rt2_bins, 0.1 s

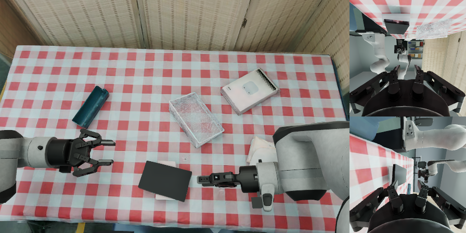R 242 -96 130, -4 95 -30, 0 30 95, 61. L 303 183 209, 2 -100 0, 100 2 -1, 43. Camera 145 -18 869, 38 2 -92, 3 -100 -1

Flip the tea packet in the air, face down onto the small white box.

0 128 128 128 128 128 128 71 128 128 128 128 128 128 126
